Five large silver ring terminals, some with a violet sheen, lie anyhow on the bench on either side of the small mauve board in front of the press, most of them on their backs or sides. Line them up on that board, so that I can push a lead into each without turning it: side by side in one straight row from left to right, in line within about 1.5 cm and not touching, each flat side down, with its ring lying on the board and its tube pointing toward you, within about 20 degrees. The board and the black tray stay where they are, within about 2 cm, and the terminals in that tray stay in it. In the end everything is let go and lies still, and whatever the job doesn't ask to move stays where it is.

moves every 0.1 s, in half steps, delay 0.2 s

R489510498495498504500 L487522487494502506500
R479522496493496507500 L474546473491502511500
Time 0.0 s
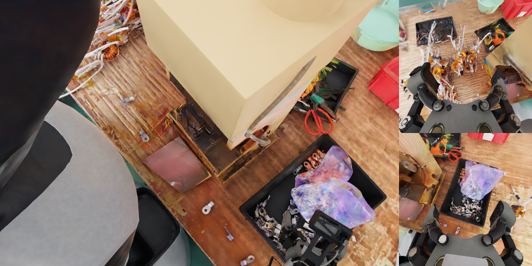C571 R565681255543561567584500446121e468667184 L471648402571559538545503411121e373653345

R474524495492496509500 L469556467487502513500e446476488
R474524495492496509500 L468558465487502513500e436466491
R478520497493496507500 L465556470490504515500
R476524496493496507500 L467556466487504513500
R473526494492496509500 L469556467487502513500e456472490
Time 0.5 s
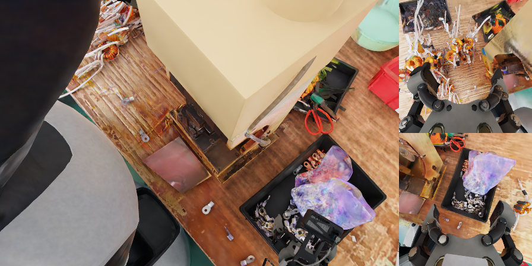C571 R560686254537568564585502448121e467666182 L465659395566569530543498410121e364650342

R471528493491496511500 L470558466487502513500e451462494
R482516498494498506500 L477536480493502510500
R482518498494498506500e505486474 L478536478492502509500
R474526495492496509500e508482467 L474546471489504509500e472474496
R468532493491494511500 L468558465487504513500e467468495
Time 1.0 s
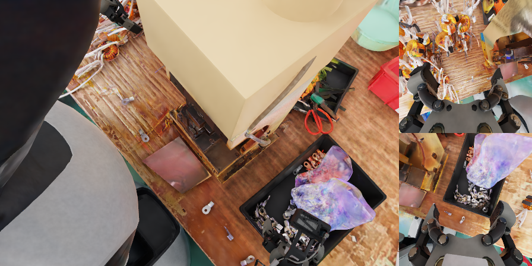C571 R555691253531574560586505450121e467665180 L457672387559578521542493409121e356645339

R482520495496496507500 L476538482493502510500
R482520495496496507500 L479538481492502509500
R476526493492496509500e512484474 L474550473488502511500
R470532495491496511500e515482469 L468560465486502514500e478474500
R482522495493496507500 L481536478490502508500e481470507
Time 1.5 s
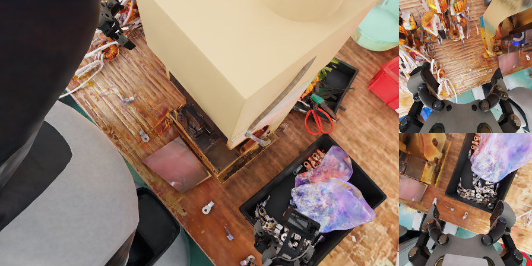C571 R549697252524579556588508452121e467662176 L451682381553584513540489409121e351640338

R482522495493496507500 L478538478492502509500
R476528493492496509500 L473552472491502511500
R471534493491496511500e514484476 L467562466487504513500
R482522495494498506500e518482473 L480538480490502508500e492482504
R484520494494496506500 L480538480492502509500e492480509
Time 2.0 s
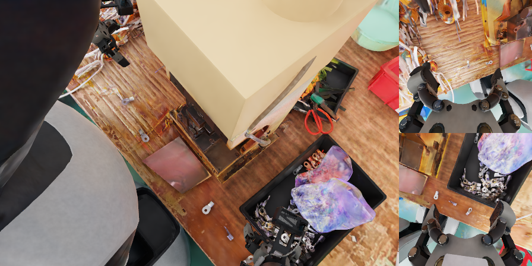C571 R543703251516584551588511454121e470660172 L444694373545589504539484410121e348637337

R482524495493496507500 L473548475491502511500
R481526497496496507500 L474552471489502509500
R487520498497498505500e513488484 L480538480493502507500
R488518497497498505500e518486481 L484532485494502506500
R489516495495496504500 L487530487494502506500
